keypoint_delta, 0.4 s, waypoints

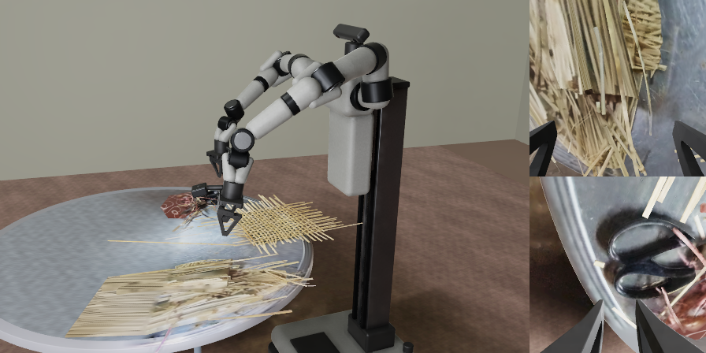R -163 754 2094, -2 100 -1, -68 -2 -73, 23. L -109 686 1485, -20 98 -2, -6 1 100, 89. Camera 847, 0 34 94, 100 0 0

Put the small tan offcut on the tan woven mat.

R503553521517500490490502512 L500500500500500504500500495
